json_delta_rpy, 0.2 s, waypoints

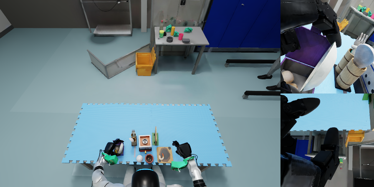R 276 -216 188, 46 25 -85, 74 42 52, 39, tips -3 58 135, -5 106 133, -43 38 56. L 308 182 106, 21 -69 -69, -82 26 -51, 85, tips 4 -35 135, 1 -132 137, -38 -38 67. Camera -45 6 1182, 64 2 -77, -1 -100 -3

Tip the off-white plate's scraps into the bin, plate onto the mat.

{"right": {"position": {"x": -0.1, "y": -0.4, "z": 0.4}, "rotation": {"roll": 0.1, "pitch": 0.1, "yaw": -0.1}, "grip": 0.42, "thumb": {"thumb_x": 0.2, "thumb_y": 1.2, "thumb_z": -0.2}, "index": {"index_x": 0.1, "index_y": -0.3, "index_z": -0.1}}, "left": {"position": {"x": -2.8, "y": 1.7, "z": -2.2}, "rotation": {"roll": 0.0, "pitch": 0.4, "yaw": 0.1}, "grip": 0.39, "index": {"index_x": -0.1, "index_y": -0.3, "index_z": 0.0}}}
